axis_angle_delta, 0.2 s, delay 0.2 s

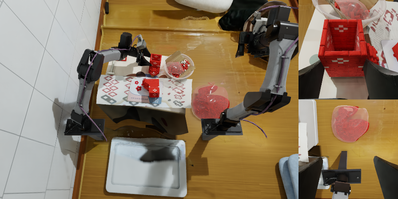R 271 -445 304, 46 1 -89, -1 -100 -2, 87. L 411 15 68, -16 -97 -19, -99 14 10, 62. Camera -240 6 991, 38 2 -92, 0 -100 -2

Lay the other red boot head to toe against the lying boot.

right position: 0.0 0.0 0.0
left position: -1.3 0.9 9.0; rotation: 0.56 0.19 0.81 9.4; gripper: 4.5
